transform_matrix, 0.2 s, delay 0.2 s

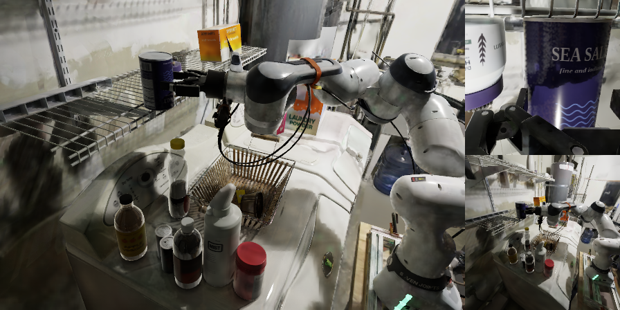R 732 38 386, 94 35 2, -35 94 1, 88. Camera 262 657 632, 33 -78 -53, -91 -42 6
matrix: 0.014 -0.348 0.937 0.732 0.013 0.937 0.348 0.038 -1.000 0.007 0.018 0.386; gripper: 0.088

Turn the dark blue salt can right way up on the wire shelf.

matrix: 0.000 -0.326 0.945 0.757 0.003 0.945 0.326 0.038 -1.000 0.003 0.000 0.389
